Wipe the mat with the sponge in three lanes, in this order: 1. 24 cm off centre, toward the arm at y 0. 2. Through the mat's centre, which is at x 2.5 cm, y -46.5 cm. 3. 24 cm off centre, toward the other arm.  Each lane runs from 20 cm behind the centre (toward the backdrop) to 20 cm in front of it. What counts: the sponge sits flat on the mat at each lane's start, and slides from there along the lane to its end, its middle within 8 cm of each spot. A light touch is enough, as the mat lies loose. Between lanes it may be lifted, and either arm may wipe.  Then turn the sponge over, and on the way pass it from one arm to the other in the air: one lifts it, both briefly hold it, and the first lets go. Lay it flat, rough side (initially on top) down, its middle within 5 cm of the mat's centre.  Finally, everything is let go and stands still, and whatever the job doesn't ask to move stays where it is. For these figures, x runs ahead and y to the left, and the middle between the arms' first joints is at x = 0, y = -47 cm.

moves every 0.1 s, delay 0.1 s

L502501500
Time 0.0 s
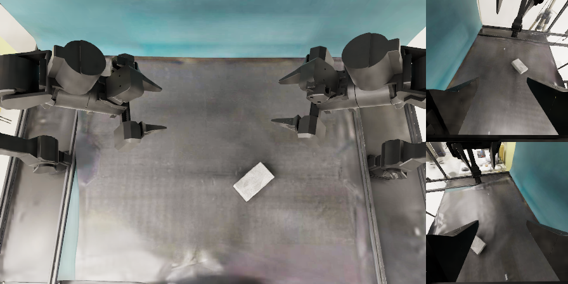C573 R534629311425563518523499597087 L470631310574567510515497401086

L508503498498498502500
L518506497496496504500
L527508494494494505500
L534514492494492506500
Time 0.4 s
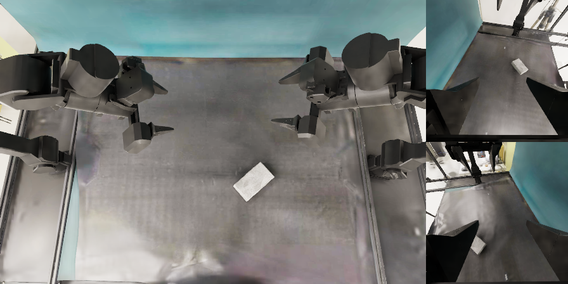C573 R534629311425563518523499597086 L476633309570570510519494402086

L539519487493491506500
L544525483493490507500
L546530479494489508500
L547535475495488508500
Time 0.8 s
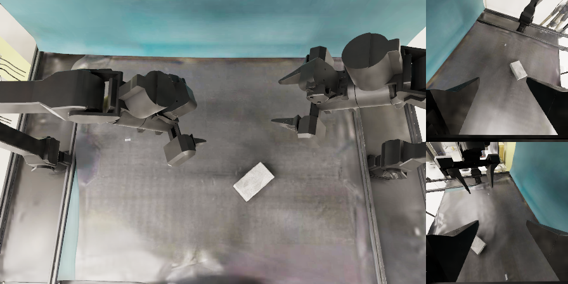C573 R534629311425563518522499597086 L493643302561578513534489406086

L545542471496487507500
L541546468497487506500
L537548466498488505500
L531549466499489505500
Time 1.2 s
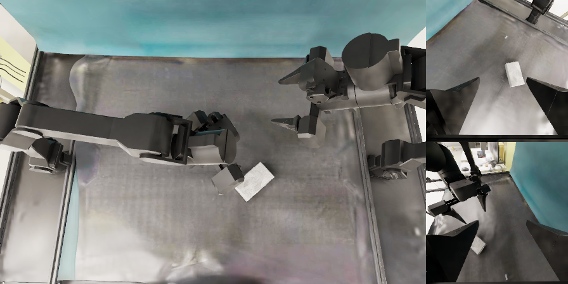C573 R534629311425563518522499597086 L509661289551584520550490414086

L525548467500490503500
L519543470501491502500
L513537476501493502500
L509527482500495501500
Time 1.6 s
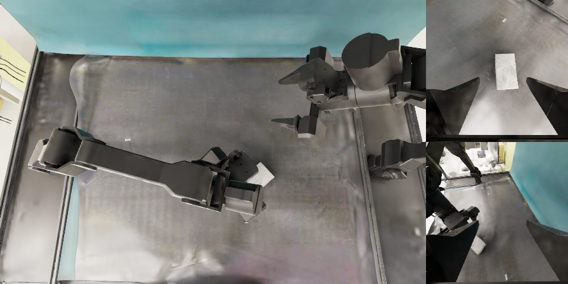C573 R534629311425563518522499597086 L517679277544585527561494421086

L505516491500497500500
L502506496
hold
hold
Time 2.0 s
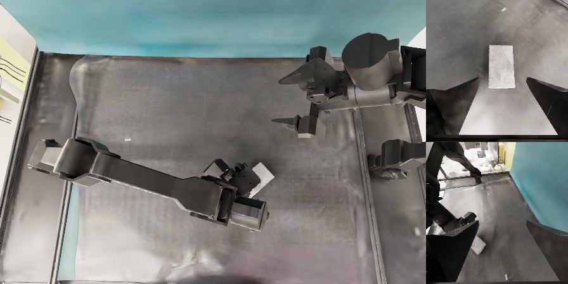C573 R534629311425563518522499597086 L518684274543585529563494422086

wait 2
L503504502500500502500
L506508505501499503500
L508511506501500503500
L507512505500500504500
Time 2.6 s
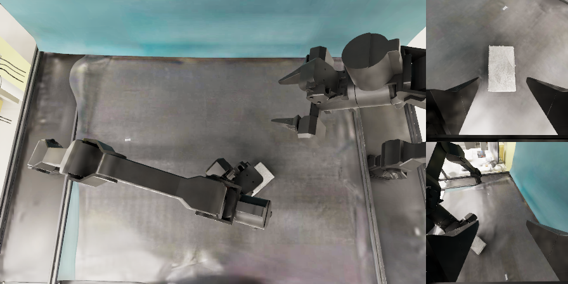C573 R534629311425563518522499597086 L520687276540587530563497423086

L507511505500500503500
L507511504500500503500
L506512504500501502494
L506513504500501501494
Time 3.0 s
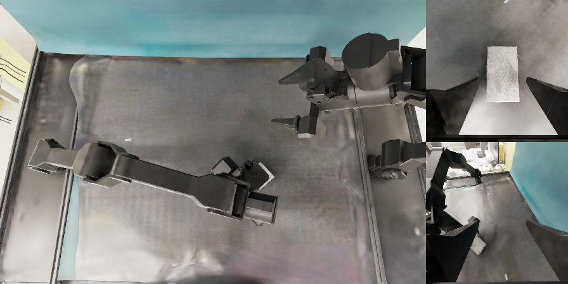C573 R534629311425563518522499597086 L522690278537588530564499423084

L504510503500500500488
L502506501500500500488
L501501501500500500488
L500500500500500500488
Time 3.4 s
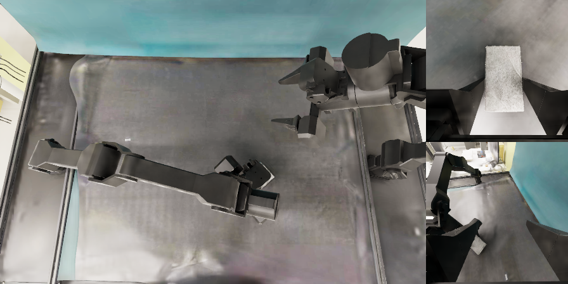C573 R534629311425563518522499597086 L524693279537588529563499423065

L500500499500500500488
L500499499500500500488
L497492502500500500494
L494485504500500500488
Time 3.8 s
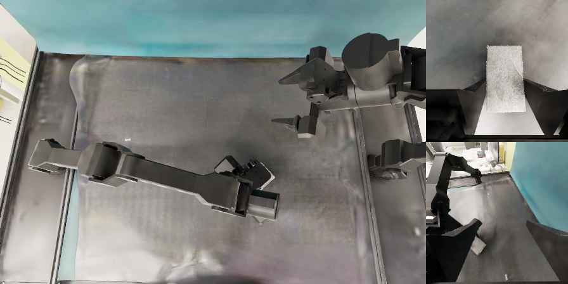C573 R534629311425563518522499597086 L523692279537588530563499423052

L486476511500500500488
L480471517500500500494
L485481512500500501488
L495493504500501500494
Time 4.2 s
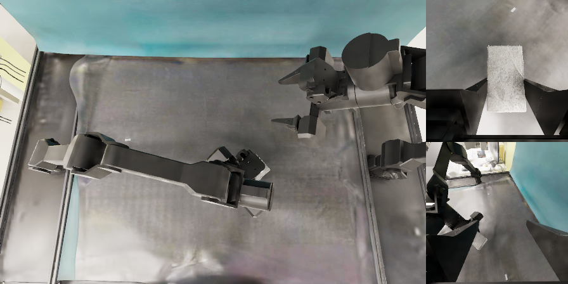C573 R534629311425563518522499597086 L518682284538588530564499423051

L500501499500501500494
L499502499500500501494
L500500499500500500504
hold
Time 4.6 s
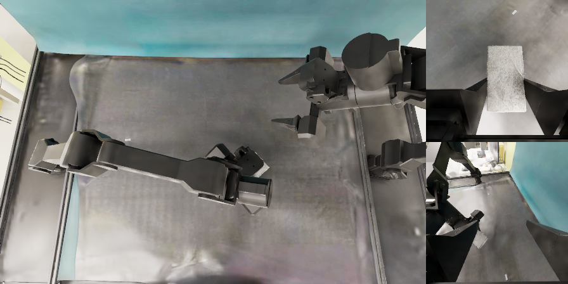C573 R534629311425563518522499597086 L518682284537588530563499423051

hold
hold
hold
L499500502
L498501508500501502500
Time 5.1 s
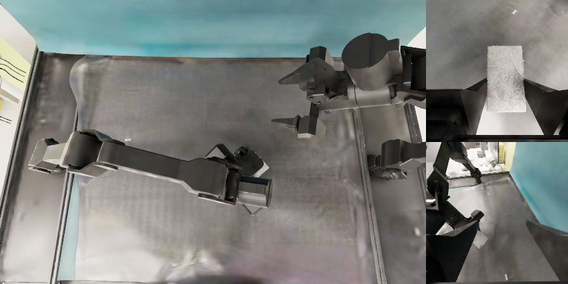C573 R534629311425563518522499597086 L518683284537588529563499422051

L496501517500502503500
L493501526500504504500
L490502533500505505500
L487503539499506505500
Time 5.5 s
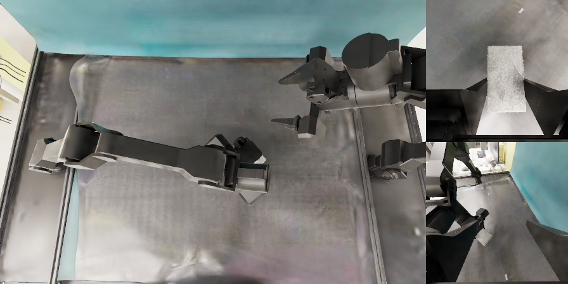C573 R534629311425563518522499597086 L515683293534590528560502420051

L483503544499507506500
L478505548498508506500
L473504550498509506500
L469505552497510505500
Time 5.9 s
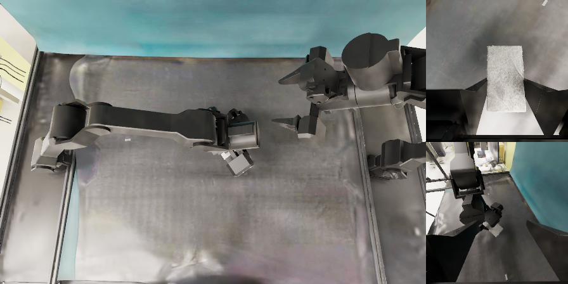C573 R534629311425563518522499597086 L507684312529593521551504414051

L464505550497511504500
L459506548497511503500
L455506545497511502500
L453505541497512501500
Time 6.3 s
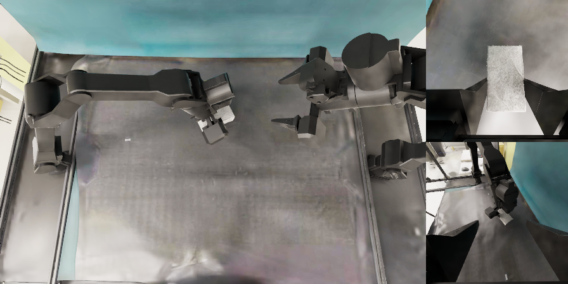C573 R534629311425563518522499597086 L491686332527595513538502407051

L451506537497512500500
L449507531498512499500
L449507525499512497500
L450506520499511496500
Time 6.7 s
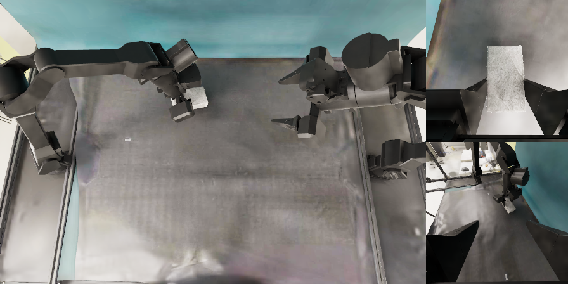C573 R534629311425563518522499597086 L470688346530595504522497403051

L452506515500511495500
L455506511501510495500
L458507507501509494500
L462506503501509494500
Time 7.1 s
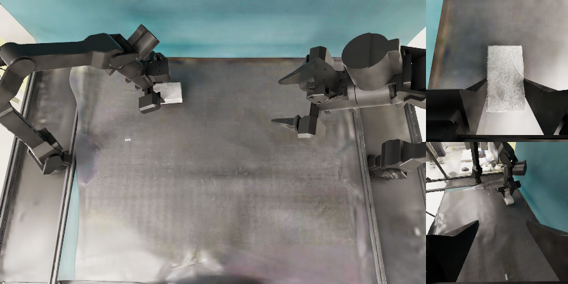C573 R534629311425563518522499597086 L452690351537593499508495400051

L467505501502508494500
L473504499503507495500
L477504498503505496500
L482503497503504496500
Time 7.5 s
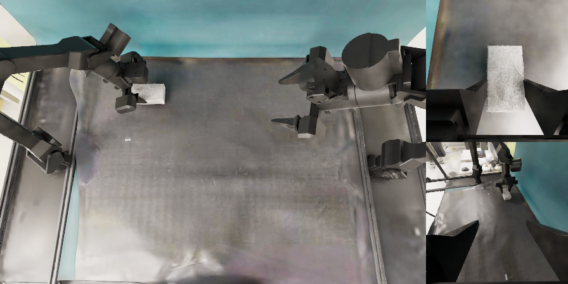C573 R534629311425563518522499597086 L440692351544590498499498400051

L487502497502503497500
L493501499
L498500500
hold
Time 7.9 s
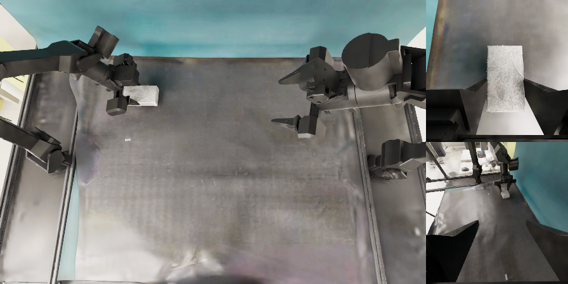C573 R534629311425563518522499597086 L437692350546589498496500400051

hold
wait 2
L500502499
L500503500
L500504500
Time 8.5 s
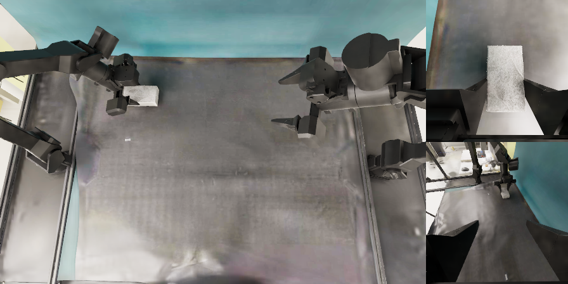C573 R534629311425563518522499597086 L437693350547589498496500400051

L500504500
L500504500
L500503500
L500503500
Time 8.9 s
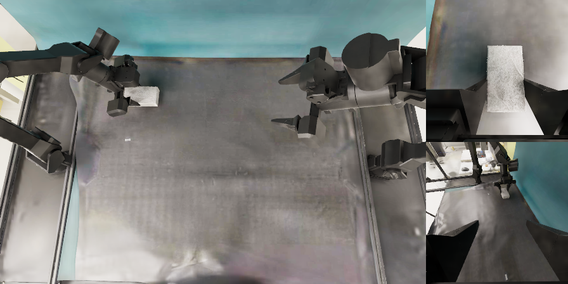C573 R534629311425563518522499597086 L437694350547588498496500400051

L500504499
L499504500
L500500500
L500500500
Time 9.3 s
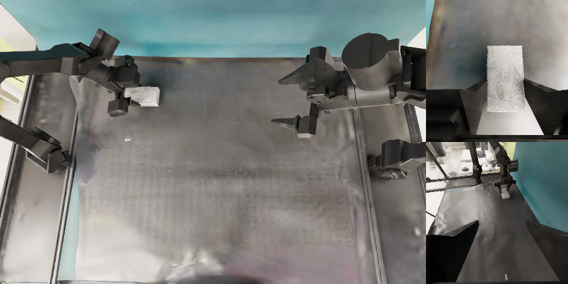C573 R534629311425563518522499597086 L437694350547588498496500400051

hold
hold
hold
L499500497
L498499495
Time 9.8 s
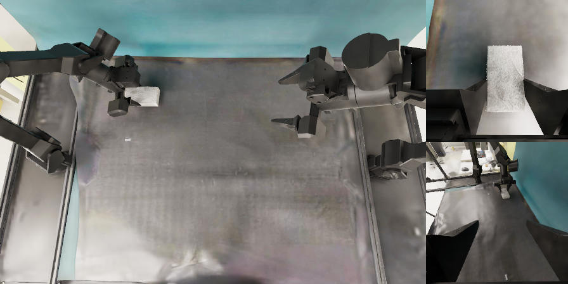C573 R534629311425563518522499597086 L437694350547588498496500400051

L498500489
L498500486
L500500484
L500500485
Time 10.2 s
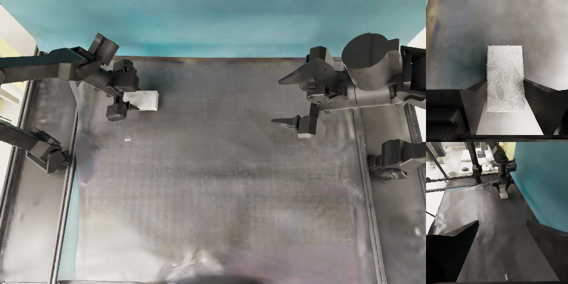C573 R534629311425564518522499597086 L437694345547588498496500400051

L500501485
L500500485
L499500485
L499500485
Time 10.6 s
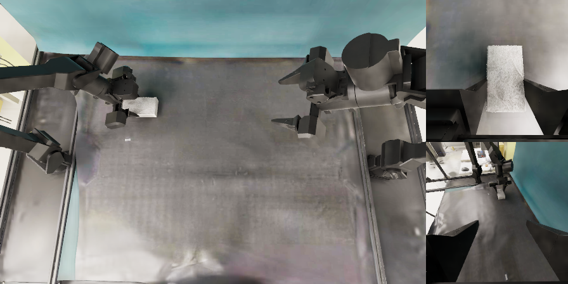C573 R534629311425564518522499597086 L436694339547589498496500400051

L499501485499500499500
L499501484
L500500485
L500500484
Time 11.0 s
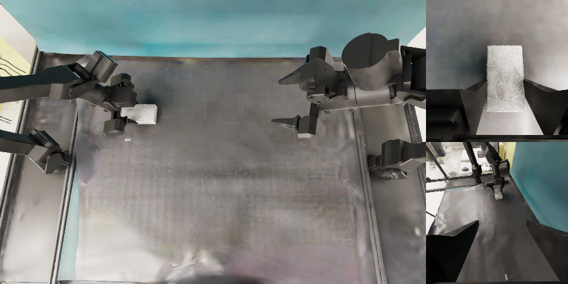C573 R534629311425564518522499597086 L436694333547588498496499400051

L500500485
L500501485
L499501485
L499500484
